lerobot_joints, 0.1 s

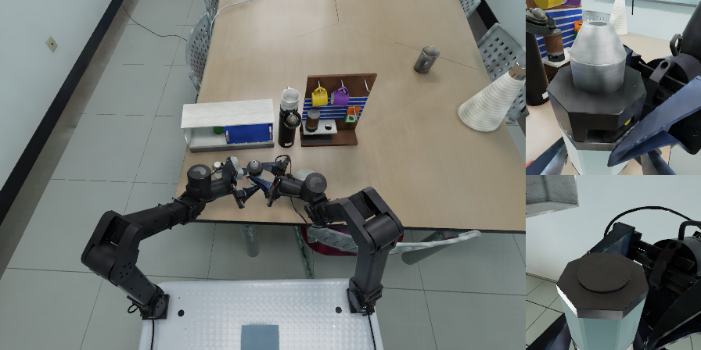R joints 26 107 40 78 -41 -174, 351 -5 186, 38 92 13, -93 38 1, 44. L joints -28 97 47 36 39 8, 345 -1 153, 37 -91 -20, -92 -38 4, 59. Camera -88 -31 921, 50 0 -87, -3 -100 -2
{"right_j1.pos": 26.3, "right_j2.pos": 107.5, "right_j3.pos": 40.0, "right_j4.pos": 77.9, "right_j5.pos": -40.7, "right_j6.pos": -174.1, "right_grip.pos": 50, "left_j1.pos": -28.2, "left_j2.pos": 97.1, "left_j3.pos": 46.9, "left_j4.pos": 35.8, "left_j5.pos": 39.4, "left_j6.pos": 8.4, "left_grip.pos": 67}

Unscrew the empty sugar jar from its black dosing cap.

{"right_j1.pos": 26.3, "right_j2.pos": 107.5, "right_j3.pos": 40.0, "right_j4.pos": 77.9, "right_j5.pos": -40.7, "right_j6.pos": -174.1, "right_grip.pos": 37, "left_j1.pos": -28.3, "left_j2.pos": 97.1, "left_j3.pos": 46.6, "left_j4.pos": 36.7, "left_j5.pos": 38.8, "left_j6.pos": 7.9, "left_grip.pos": 67}
